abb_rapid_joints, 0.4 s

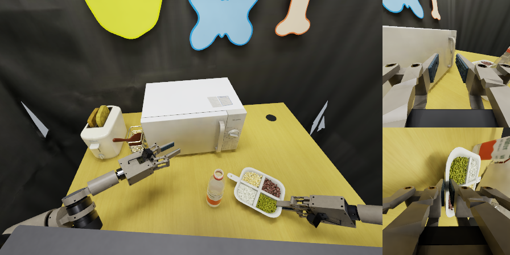R joints 4 80 65 106 -74 -71 -95, 309 -296 57, 32 62 -72, 33 64 70, 7. L joints -87 -70 156 -122 40 26 -45, 436 98 199, 64 -76 -11, -77 -64 0, 31. Base. Head 3 45. Camera 76 7 673, 70 5 -71, 6 -100 -2
T_ROB_R: MoveAbsJ [4.1,79.8,64.9,106.1,-74.0,-70.6,-95.4], vmax, fine, tool0;
T_ROB_R: g_MoveTo 7.4;
T_ROB_L: MoveAbsJ [-87.0,-69.5,155.9,-122.1,40.5,26.1,-45.1], vmax, fine, tool0;
T_ROB_L: g_MoveTo 31.5;
Set_base [0.0,0.0,0.0];
Set_head [3.1,44.8];

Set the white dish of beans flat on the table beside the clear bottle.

T_ROB_R: MoveAbsJ [2.6,79.8,65.1,105.6,-73.7,-71.1,-96.3], vmax, fine, tool0;
T_ROB_R: g_MoveTo 0.0;
T_ROB_L: g_MoveTo 32.1;
Set_base [-0.1,0.0,0.0];
